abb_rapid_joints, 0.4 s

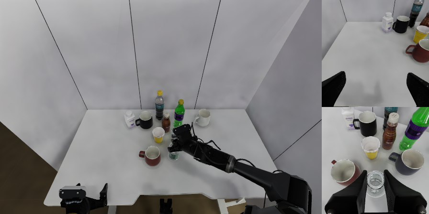R joints 51 84 -65 -36 35 49, 313 -37 200, 67 33 -67, 43 -90 -1, 26. L joints -2 1 -30 2 62 -1, 112 308 196, 86 -2 -52, -3 -100 0, 100. Camera -96 57 845, 70 -3 -71, -3 -100 1
T_ROB_R: MoveAbsJ [51.5,84.5,-64.9,-36.5,35.5,49.0], vmax, fine, tool0;
T_ROB_R: g_MoveTo 25.8;
T_ROB_L: MoveAbsJ [-2.3,1.1,-29.7,1.9,62.4,-1.0], vmax, fine, tool0;
T_ROB_L: g_MoveTo 99.8;

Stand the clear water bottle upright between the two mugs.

T_ROB_R: MoveAbsJ [51.5,86.2,-61.2,-41.1,31.5,54.2], vmax, fine, tool0;
T_ROB_R: g_MoveTo 22.9;
